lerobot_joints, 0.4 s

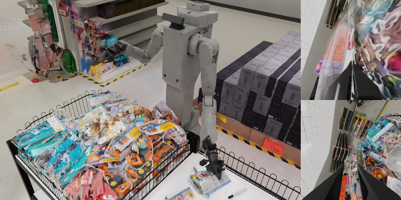R joints 22 -36 -33 139 -128 -13 -42, 469 -381 616, 97 17 -17, -10 -36 -93, 35. L joints 3 9 32 -81 -54 24 7, 548 688 237, 61 72 -33, 17 -53 -83, 2. Camera 1569 1067 1482, -62 -55 -56, -67 75 0
{"right_j1.pos": 21.8, "right_j2.pos": -36.1, "right_j3.pos": -33.3, "right_j4.pos": 139.0, "right_j5.pos": -128.2, "right_j6.pos": -13.3, "right_j7.pos": -42.1, "right_grip.pos": 39, "left_j1.pos": 2.9, "left_j2.pos": 8.9, "left_j3.pos": 31.7, "left_j4.pos": -81.0, "left_j5.pos": -54.1, "left_j6.pos": 23.9, "left_j7.pos": 6.9, "left_grip.pos": 2}

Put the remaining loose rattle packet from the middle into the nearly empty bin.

{"right_j1.pos": 21.8, "right_j2.pos": -36.1, "right_j3.pos": -33.3, "right_j4.pos": 139.0, "right_j5.pos": -128.2, "right_j6.pos": -13.3, "right_j7.pos": -42.1, "right_grip.pos": 40, "left_j1.pos": 7.3, "left_j2.pos": 11.7, "left_j3.pos": 33.9, "left_j4.pos": -68.7, "left_j5.pos": -52.8, "left_j6.pos": 20.6, "left_j7.pos": 2.0, "left_grip.pos": 0}
